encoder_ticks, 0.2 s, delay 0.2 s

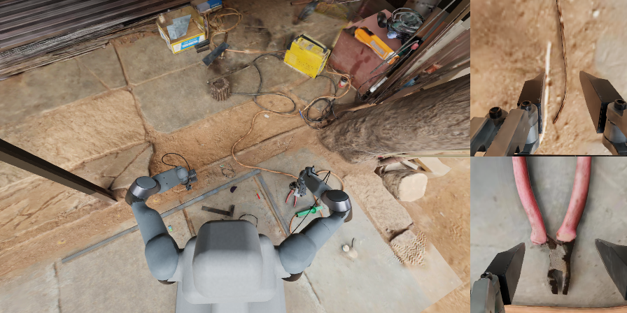R joints -1 39 -84 55 -46 37 -20, 425 -474 44, 0 0 -100, 38 93 0, 64. L joints -8 -57 101 -59 -61 28 24, 468 291 30, 0 -1 -100, -89 -45 0, 30. Camera 39 -10 1528, 41 -2 -91, -3 -100 1
2042,2487,1087,2676,1527,2469,1821,64,1961,1399,3202,1374,1356,2369,2319,30

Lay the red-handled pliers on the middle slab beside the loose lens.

2051,2508,1035,2649,1546,2458,1854,66,1962,1389,3221,1386,1345,2358,2317,31
